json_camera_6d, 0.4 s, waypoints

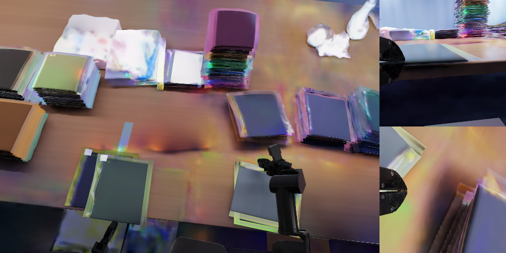R 385 192 1350, -25 -9 97, 92 -34 20, 0. L -374 486 1228, 30 -68 67, -11 68 73, 0. Camera 1343, 2 -48 -88
{"right": {"position": [0.385, 0.192, 1.350], "rotation": [-0.314, -0.935, -0.165, 0.917, -0.344, 0.203], "gripper": 0.000}, "left": {"position": [-0.374, 0.486, 1.228], "rotation": [0.947, 0.293, -0.130, -0.108, 0.675, 0.730], "gripper": 0.000}}

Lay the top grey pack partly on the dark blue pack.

{"right": {"position": [0.382, 0.200, 1.364], "rotation": [-0.313, -0.936, -0.162, 0.916, -0.342, 0.209], "gripper": 0.000}, "left": {"position": [-0.371, 0.460, 1.241], "rotation": [0.947, 0.293, -0.131, -0.106, 0.671, 0.733], "gripper": 0.000}}
